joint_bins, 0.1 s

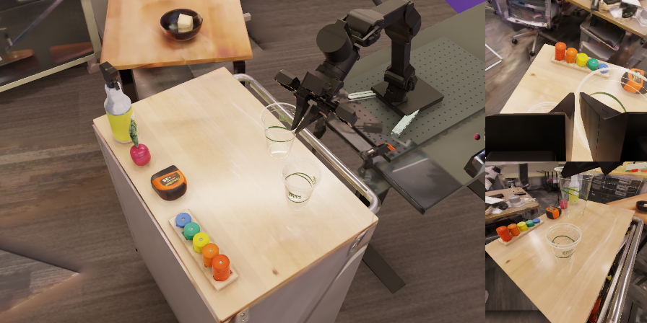R joints 17 117 127 -48 1 -7, 536 163 242, 75 21 -62, 35 -93 10, 3. Camera 984 669 920, -34 -55 -76, -85 52 0

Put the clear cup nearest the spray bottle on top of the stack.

130 129 131 125 128 128 0
